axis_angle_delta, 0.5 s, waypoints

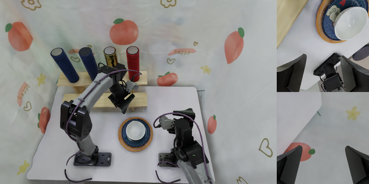R 188 -273 173, 88 -16 -46, 45 -7 89, 86. L 241 79 162, -15 -29 -95, -71 -64 31, 68. Camera -126 -29 927, 52 1 -85, 1 -100 -1

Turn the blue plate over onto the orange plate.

right gripper: 8.7
left position: 1.2 3.1 1.3; rotation: 0.04 -0.70 0.72 8.7; gripper: 8.7
